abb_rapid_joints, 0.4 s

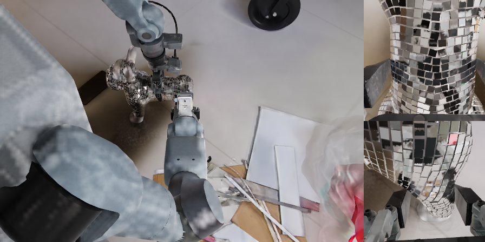R joints -35 84 -38 49 31 -9 0, 516 142 39, 52 56 -65, 73 -68 0, 49. L joints -25 -67 124 -73 -108 23 5, 478 222 98, 5 -6 -100, -70 -71 0, 92. Camera -18 -425 1108, 38 41 -83, 74 -67 0
T_ROB_R: MoveAbsJ [-35.3,84.1,-37.8,49.1,31.0,-8.6,-0.3], vmax, fine, tool0;
T_ROB_R: g_MoveTo 49.1;
T_ROB_L: MoveAbsJ [-24.9,-66.8,124.2,-72.5,-107.8,23.2,5.1], vmax, fine, tool0;
T_ROB_L: g_MoveTo 92.0;

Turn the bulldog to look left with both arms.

T_ROB_R: MoveAbsJ [-40.8,82.5,-36.3,56.6,31.8,-10.4,8.8], vmax, fine, tool0;
T_ROB_R: g_MoveTo 12.2;
T_ROB_L: MoveAbsJ [-26.2,-69.1,129.0,-72.1,-94.9,18.2,13.3], vmax, fine, tool0;
T_ROB_L: g_MoveTo 52.0;
